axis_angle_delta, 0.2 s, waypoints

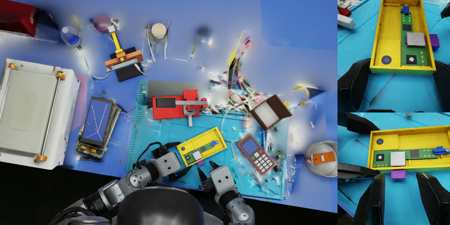R 123 -103 37, 65 44 -62, 47 -87 -13, 33. L 153 -38 11, 40 -77 -50, -88 -47 1, 68. Camera 159 8 873, 14 0 -99, 4 -100 1

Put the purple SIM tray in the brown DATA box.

right position: 0.0 0.5 0.3; rotation: 0.85 -0.10 -0.52 1.2; gripper: 3.4
left position: 0.0 0.0 0.0; rotation: -0.14 0.04 -0.99 0.1; gripper: 5.2
